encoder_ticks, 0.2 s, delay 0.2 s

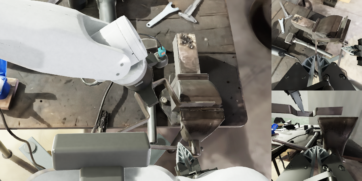R joints 5 96 -74 -130 15 -36 28, 158 -212 77, 97 17 -15, 18 -98 1, 0. L joints -31 -71 18 -119 -144 40 30, 282 -111 186, 16 -37 -91, -91 -41 1, 5. Camera -8 7 847, 39 -13 -91, -5 -99 12
2107,3138,1202,564,2223,1642,2368,0,1691,1244,2258,690,412,2507,2394,5

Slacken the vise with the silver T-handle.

2226,3080,1231,728,2271,1613,2388,0,1682,1241,2264,690,411,2505,2391,0
